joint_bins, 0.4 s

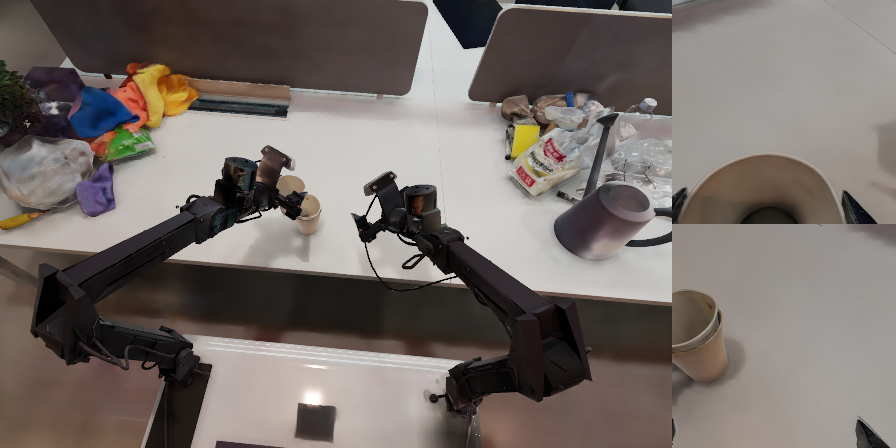R joints 25 81 51 0 -15 -10, 368 -79 163, 62 59 -52, 69 -72 0, 87. L joints -26 78 56 -9 5 5, 377 106 207, 72 -46 -52, -54 -84 1, 73. Camera -124 -31 871, 53 3 -85, 9 -100 2

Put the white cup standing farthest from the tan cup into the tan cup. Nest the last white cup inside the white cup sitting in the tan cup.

128 128 128 128 128 128 255 119 148 140 135 120 124 204
